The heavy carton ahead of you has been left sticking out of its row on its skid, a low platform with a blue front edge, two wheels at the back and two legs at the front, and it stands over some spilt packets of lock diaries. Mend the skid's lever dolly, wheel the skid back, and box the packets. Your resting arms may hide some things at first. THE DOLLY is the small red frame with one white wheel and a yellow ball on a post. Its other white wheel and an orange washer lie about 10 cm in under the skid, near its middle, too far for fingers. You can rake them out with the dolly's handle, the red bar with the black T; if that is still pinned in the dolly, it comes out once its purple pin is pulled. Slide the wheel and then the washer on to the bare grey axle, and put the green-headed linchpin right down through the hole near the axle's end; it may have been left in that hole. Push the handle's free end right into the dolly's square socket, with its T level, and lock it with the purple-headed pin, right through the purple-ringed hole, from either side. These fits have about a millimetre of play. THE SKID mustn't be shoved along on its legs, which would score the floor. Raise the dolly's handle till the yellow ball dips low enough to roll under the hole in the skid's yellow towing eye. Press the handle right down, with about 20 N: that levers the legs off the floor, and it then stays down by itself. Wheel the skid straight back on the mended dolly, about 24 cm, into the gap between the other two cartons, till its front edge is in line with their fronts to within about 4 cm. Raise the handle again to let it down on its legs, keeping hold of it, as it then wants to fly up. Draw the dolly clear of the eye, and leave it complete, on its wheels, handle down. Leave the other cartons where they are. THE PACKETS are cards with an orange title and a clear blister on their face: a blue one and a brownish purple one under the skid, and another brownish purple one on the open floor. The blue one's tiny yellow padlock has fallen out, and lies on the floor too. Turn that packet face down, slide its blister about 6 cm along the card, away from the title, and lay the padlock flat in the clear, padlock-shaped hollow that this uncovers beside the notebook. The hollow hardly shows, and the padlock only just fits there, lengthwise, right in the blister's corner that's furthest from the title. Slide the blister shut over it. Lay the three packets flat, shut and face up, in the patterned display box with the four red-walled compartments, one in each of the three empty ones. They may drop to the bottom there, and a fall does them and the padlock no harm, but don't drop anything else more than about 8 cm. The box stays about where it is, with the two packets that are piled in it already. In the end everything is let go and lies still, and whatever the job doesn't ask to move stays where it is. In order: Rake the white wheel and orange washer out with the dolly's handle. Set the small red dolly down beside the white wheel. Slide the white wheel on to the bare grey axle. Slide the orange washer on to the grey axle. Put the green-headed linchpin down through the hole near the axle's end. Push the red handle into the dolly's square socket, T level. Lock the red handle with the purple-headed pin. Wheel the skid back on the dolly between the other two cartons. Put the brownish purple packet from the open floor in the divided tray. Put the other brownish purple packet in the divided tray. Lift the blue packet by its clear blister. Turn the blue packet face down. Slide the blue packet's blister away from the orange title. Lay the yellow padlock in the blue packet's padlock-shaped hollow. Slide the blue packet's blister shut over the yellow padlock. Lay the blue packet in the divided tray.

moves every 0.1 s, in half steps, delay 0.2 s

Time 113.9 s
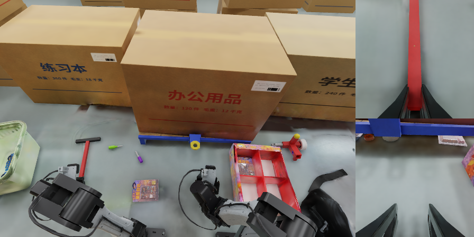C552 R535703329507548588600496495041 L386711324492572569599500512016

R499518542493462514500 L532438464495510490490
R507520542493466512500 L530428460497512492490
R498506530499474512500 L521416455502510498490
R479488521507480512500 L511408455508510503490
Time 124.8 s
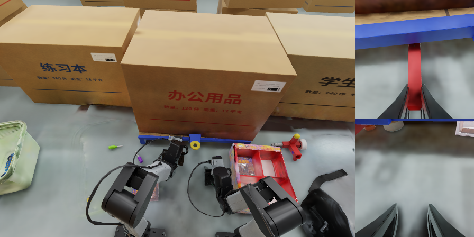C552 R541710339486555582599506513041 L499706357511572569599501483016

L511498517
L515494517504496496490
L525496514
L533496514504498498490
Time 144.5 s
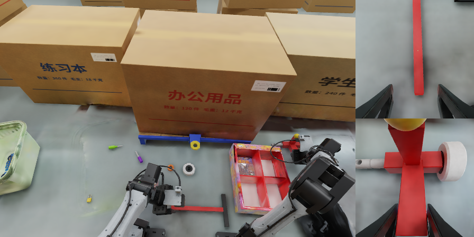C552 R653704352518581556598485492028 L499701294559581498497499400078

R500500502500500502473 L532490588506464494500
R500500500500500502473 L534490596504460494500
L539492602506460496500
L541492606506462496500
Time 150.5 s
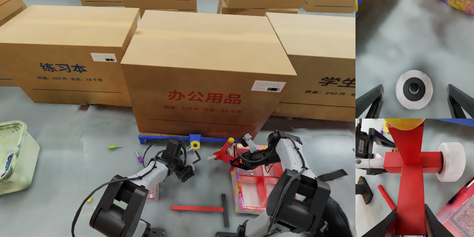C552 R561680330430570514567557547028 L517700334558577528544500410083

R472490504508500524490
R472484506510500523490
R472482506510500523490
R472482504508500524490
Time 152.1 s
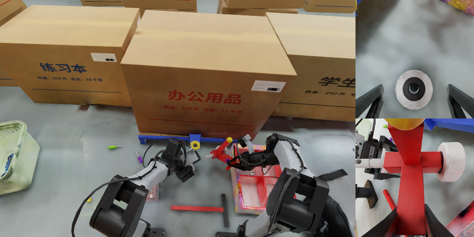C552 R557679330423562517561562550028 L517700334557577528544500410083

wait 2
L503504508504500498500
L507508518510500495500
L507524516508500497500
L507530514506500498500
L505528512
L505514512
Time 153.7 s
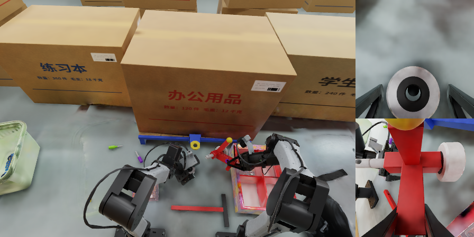C552 R557679330423562517561562549028 L517711333557578527543499410083

L505498510
L503498508
L503500508
L502500506
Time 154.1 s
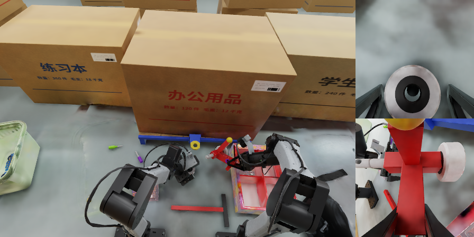C552 R557679330423562517561562549028 L517711334557577527543500410083

L502500506
L502498504
hold
hold
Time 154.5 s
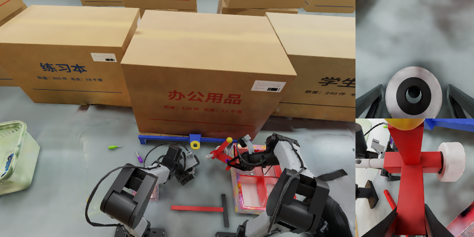C552 R557679330423562517561562549028 L517711334558577528543500410083

hold
L498500502498500500460
L498500502498500500460
L500500502498500500460
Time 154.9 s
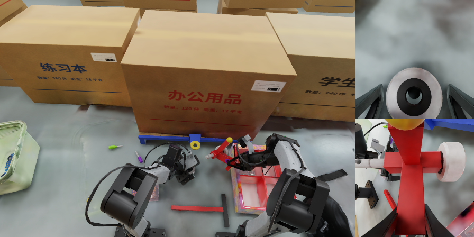C552 R557679330423562517561562549028 L517711334558576528543500410074

L500500500498500500460
L500500500498500500460
L500500500498500500460
L495492486492502503490
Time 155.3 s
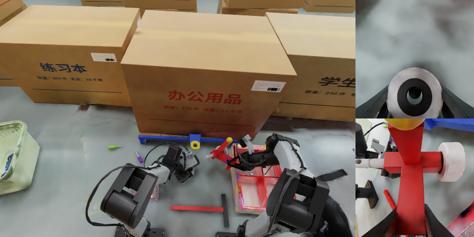C552 R557679330423562517561562549028 L517711334558576528543501410060

L492486472488506507490
L492448464498516500490
L493412458510524493490
L497384460527530484490
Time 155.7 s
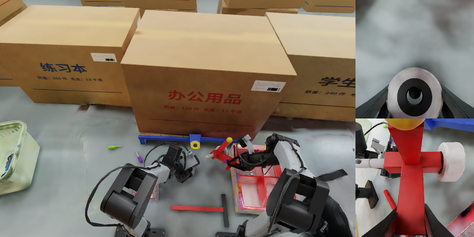C552 R557679330423562517561562549028 L516710332556579525542499409060

L497376458537532478490
L491390448537534476490
L488402439533536478490
L496408442533538478490
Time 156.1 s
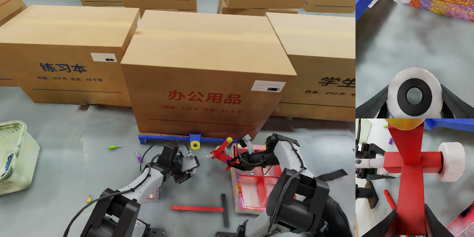C552 R557679330423562517561562549028 L516692327567568529529512405060

L503408450535538478490
L509416459537536478490
L512420469539536477490
L519426481541536477490
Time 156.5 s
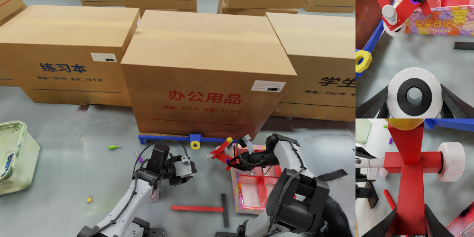C552 R557679330423562517561562549028 L515678321578556528516526405060

L523428490541536477490
L534430502545536475490
L543430511548538473490
L545434519546536473490
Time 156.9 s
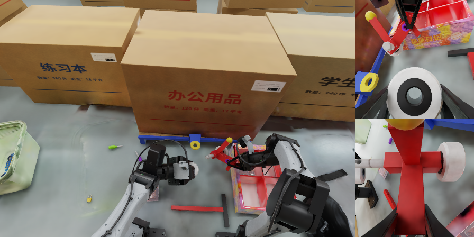C552 R557679330423562517561562549028 L517672318586545522503539408060

L541436519545532475490
L535436518543528477490
L529436512537522482490
L525444510531518484490
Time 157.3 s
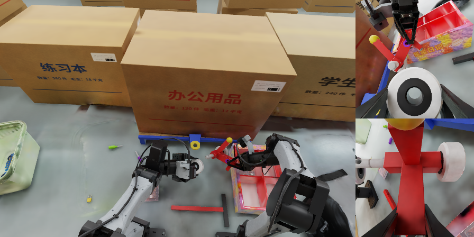C552 R557679330423562517561562549028 L522669321593535516495551414060

L523452511527516484490
L523458511523516486490
L523462511521516487490
L523458511521516487490
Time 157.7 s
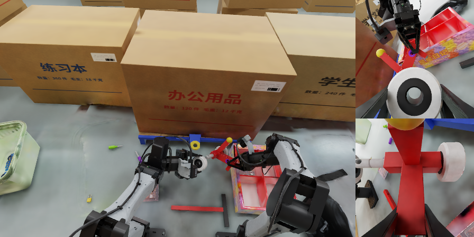C552 R557679330423562517561562549028 L525667323595529513493558419060

L518460507519512489490
L512462505517510491490
L508464501516508493490
L506466502514506493490
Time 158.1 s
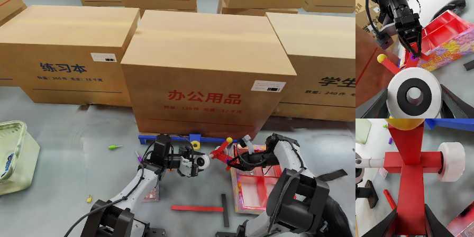C552 R557679330423562517561562549028 L527666324596526509490562422060

L506470502512504493490
L504472502510504493490
L504474502508504495490
L502480500506502496490
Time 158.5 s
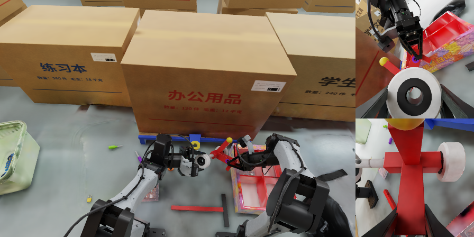C552 R557679330423562517561562549028 L528665324597524508490565424060

L500488500
L500498498
hold
hold
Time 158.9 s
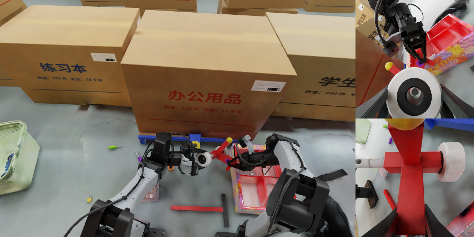C552 R557679330423562517561562549028 L528662325597522508490567426060

hold
L498502496
L498502496
L498504498
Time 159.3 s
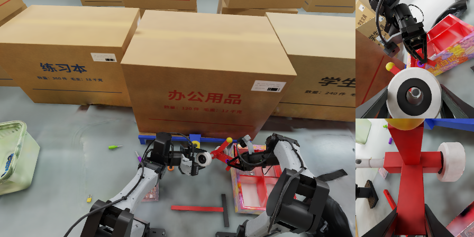C552 R557679330423562517561562549028 L528662325597522508491567427060

L500508498
L500510498
L500508498
L500506500
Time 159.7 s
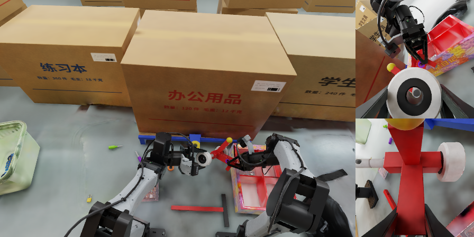C552 R557679330423562517561562549028 L528661324597522508491567427060

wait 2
L503502508
L503502512502498500490
L507510516
L509514519
L509518519
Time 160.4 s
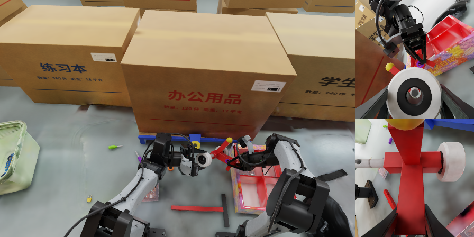C552 R557679330424562517561562549028 L528662325597522508491567427060

L505514514498498502490
L501510510
L503506510
L505506512
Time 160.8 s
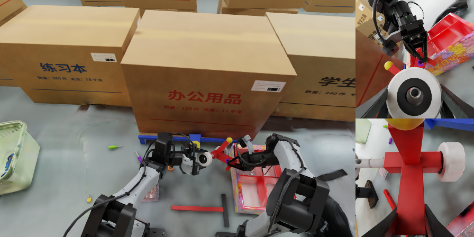C552 R557679330424562517561562549028 L529663326597522508491567426060

L507510514
L509514515
L509510513
L507506512
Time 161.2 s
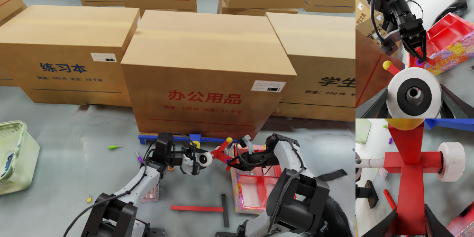C552 R557679330424562517561562549028 L530665326597522507490566426060

L503502510
L501502510
L501504510
L501504510
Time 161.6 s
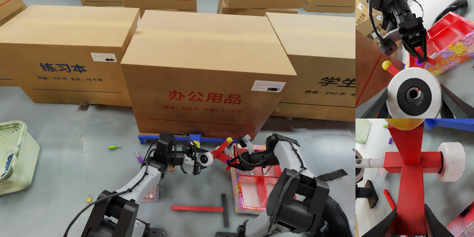C552 R557679330424562517561562549028 L531665326597522507490567426060

L501504508
L500500506
L500498506
L500498504
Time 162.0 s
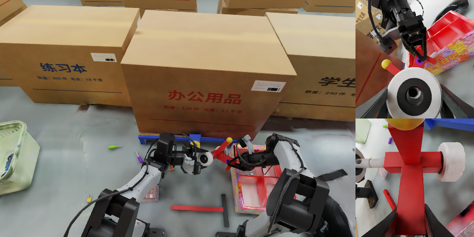C552 R557679330424562517561562549028 L531666327597523508490566426060

L500498504
L500496502
L500496502
hold
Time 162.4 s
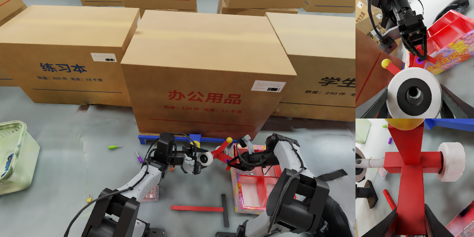C552 R557679330424562517561562549028 L531666327597523508491567426060

L500496502
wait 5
L502498502
L504496506500500498490
L507500510
L511504511
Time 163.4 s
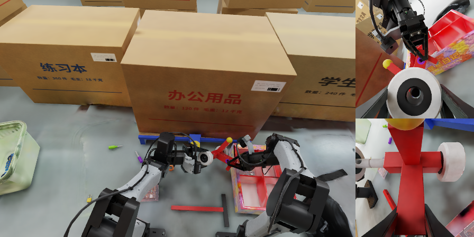C552 R557679330424562517561562549028 L531665328597522508491567426060

L511504511
L511504511
L511506509
L513508509504500500490
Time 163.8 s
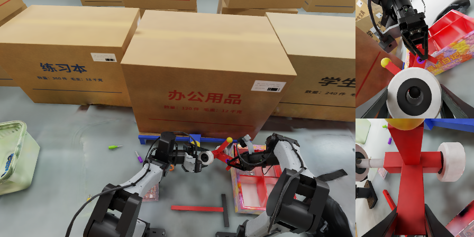C552 R557679330424562518562561549028 L532667329597522507491565425060

L508506507
L506502506
L502498504
L502498502
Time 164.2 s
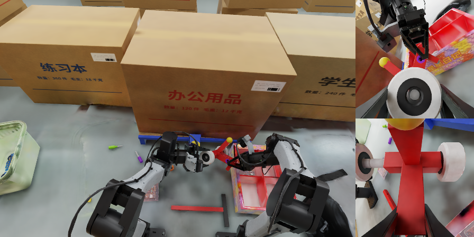C552 R557679330424562517562562549028 L533668330597523507490565425060

L502498504
L502498502
L502498504
hold
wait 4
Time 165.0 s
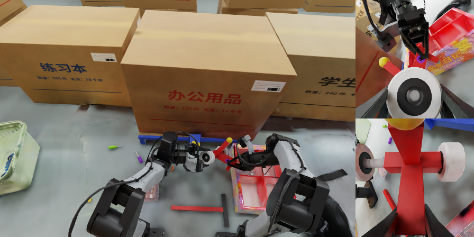C552 R557679330424562517561562549028 L533668330597523507490565425060

hold
L505498508506498498490
L509496513508496497490
L515504519506496498490
L519510521
L521516521
L521518519498500500490
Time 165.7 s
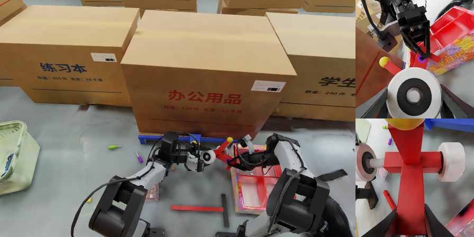C552 R557679330424562518562562549028 L535670332597522508491567427060

L513512511
L506506504
hold
hold
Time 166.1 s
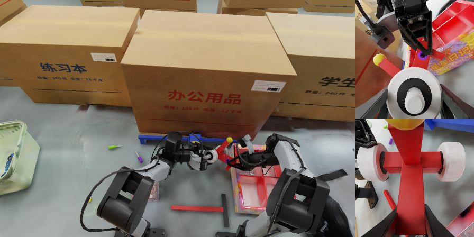C552 R557679330423562518561562550028 L538673334597522508491567427060

L500500500496500500514
L500500500496500500507
L500500500496500500506
R504502502 L498506496
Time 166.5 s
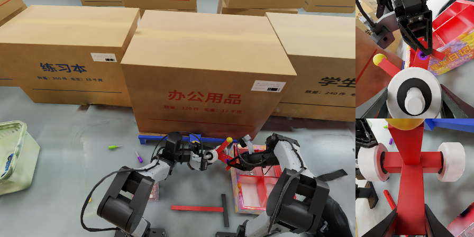C552 R556679330423562517561562550028 L538672334597521509492568427069

R504502502 L498504496
R504502502 L498504496
R504502502 L498504496
R504502502 L498504496
R504502502 L498504496
L485506481494506504500
L470508468490510505500
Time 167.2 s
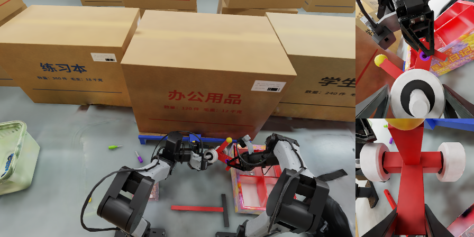C552 R556679330423562517561562549028 L538672334597522508491567426067

R488494505493506510490 L447494455488510505500
R476488506487512523490 L427480451488508503500
R464488504480514531490 L431460452484502505489
R452490503476514540490 L443452456478500507489
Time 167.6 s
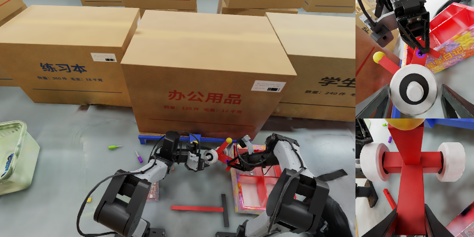C552 R557679330424563516562563548028 L532670332597524507490564424067

R454490505478512539490 L466462462478500507494
R450492503479512541490 L467458484475490510500
R450490503477514544490 L462462494469478514500
R444490502475514546490 L454472503465470518500
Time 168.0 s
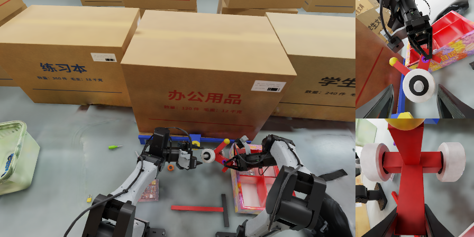C552 R553680329419557513557572540028 L525662329596527508490560421057

R442492504473514548490 L450480503461466523500
R456490507482512537490 L450500501457464523500
R473488510490510529490 L448512499454464525500
R487484515497510520490 L446516497454464525500
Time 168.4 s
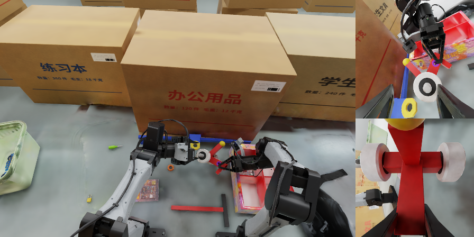C552 R546682327412547509547583529028 L520654331592535518498550413056

R491484517501510518490 L446514499454462525500
R491486515499508516490 L446514497455462523500
R491488515501508516490 L446518497455462523500
R493488512501506514490 L446522499455462523500
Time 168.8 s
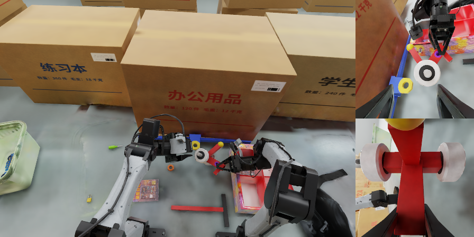C552 R544682327410544509544586526028 L513653333584548526510533406056

R495490510501506512490 L446526501457462523500
R496492506501504508490 L446538507457462523500
R496496502 L444548510457460523500
L447564519465464520500
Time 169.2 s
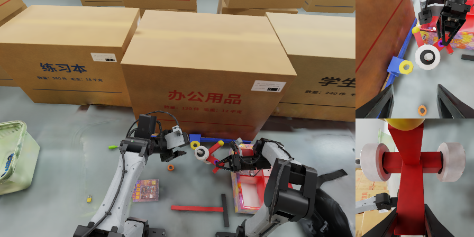C552 R543680328408538512540588524028 L505654335571563531527517405056

L452574527473466518500
L465588518479478513500
L478604505483486509500
L486612495486494505500
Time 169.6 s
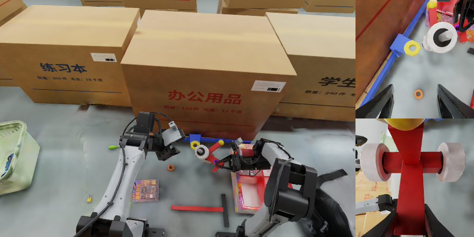C552 R543680328408537512539589524028 L499662339560573533541507409056

L490584497492496505500
L494576500
L496578504500500502500
L496594498
